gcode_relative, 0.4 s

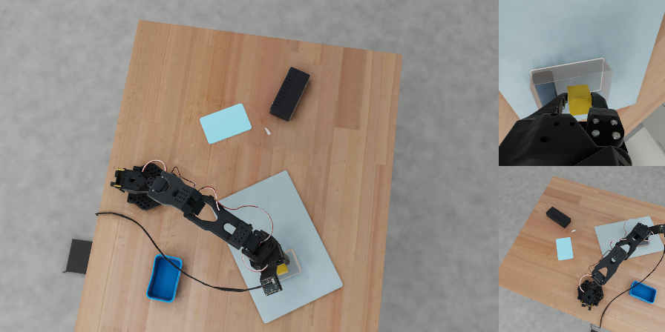R 304 -137 42, 38 -18 -91, 85 45 27, 24. Camera 245 -215 1292, -3 22 -97, 99 13 0

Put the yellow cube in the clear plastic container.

G91 G1 X0.0 Y0.7 Z-0.1 A0.2 B0.4 C0.0 S7.1
